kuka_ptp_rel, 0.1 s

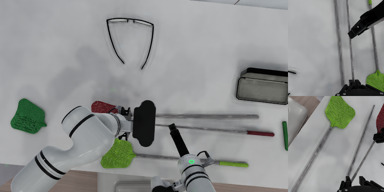R joints 57 90 -163 -110 -152 -67 171, 308 -77 80, 38 17 -91, 81 40 42, 28. L joints -66 -106 123 52 109 80 -130, 334 56 82, -12 -16 -98, -99 7 11, 8. Camera 454 -5 860, -5 2 -100, 1 -100 -2

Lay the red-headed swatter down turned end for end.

R: PTP_REL {A1 -0.16, A2 -1.32, A3 0.44, A4 0.40, A5 1.74, A6 1.54, A7 -10.73}
R: GRIP(28.3)
L: PTP_REL {A1 0.64, A2 0.25, A3 0.50, A4 2.04, A5 0.90, A6 -0.27, A7 -1.55}
L: GRIP(0.0)
